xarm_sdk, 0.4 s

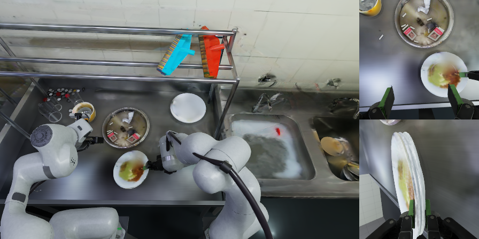R 337 127 53, 5 78 -63, 6 -63 -77, 18. L 345 352 372, 44 -4 -90, 0 -100 4, 87. Camera -106 -43 1212, 57 -2 -82, 0 -100 3
right.set_servo_cartesian([337.2, 127.1, 53.5, -129.2, -4.7, -0.2])
right.set_gripper_position(176)
left.set_servo_cartesian([345.0, 352.2, 372.0, 177.3, -26.3, 1.4])
left.set_gripper_position(844)

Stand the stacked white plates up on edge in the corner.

right.set_servo_cartesian([331.8, 156.6, 125.4, -144.5, -5.4, 0.2])
right.set_gripper_position(0)
left.set_gripper_position(850)
